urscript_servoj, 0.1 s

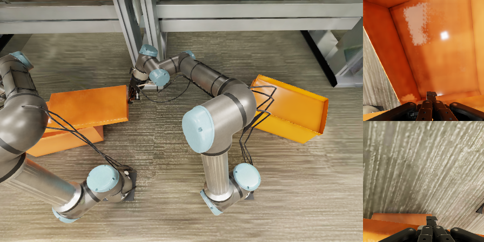R joints 121 -69 87 -109 -58 -79, 405 246 221, -26 46 -85, -93 -37 8, 0. L joints 130 -78 88 -81 -103 132, 326 679 243, -9 -37 -92, 100 -2 -9, 0. Camera -185 -36 998, 51 1 -86, -1 -100 -1
servoj([2.1051, -1.1989, 1.5131, -1.9036, -1.0210, -1.3864]) # right
rq_move(254) # right
servoj([2.2697, -1.3605, 1.5338, -1.4161, -1.7962, 2.3037]) # left
rq_move(255) # left

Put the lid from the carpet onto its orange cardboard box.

servoj([2.1445, -1.1632, 1.4764, -1.9431, -1.0264, -1.3609]) # right
rq_move(255) # right
servoj([2.3100, -1.3318, 1.5009, -1.4168, -1.7981, 2.3421]) # left
